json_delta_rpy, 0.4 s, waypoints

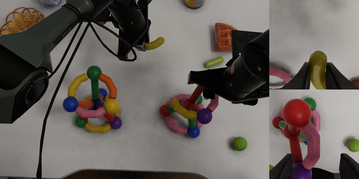R 222 -164 194, 8 6 -100, -13 -99 -7, 50. L 382 -2 114, -5 -28 -96, 95 -32 4, 16. Camera -2 4 805, 36 1 -93, 2 -100 -1

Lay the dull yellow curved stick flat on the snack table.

{"right": {"position": {"x": 0.0, "y": -0.1, "z": 0.1}, "rotation": {"roll": 0.0, "pitch": 0.1, "yaw": 0.0}}, "left": {"position": {"x": -29.7, "y": -31.7, "z": -47.2}, "rotation": {"roll": 3.9, "pitch": 2.6, "yaw": -5.4}, "grip": 0.01}}
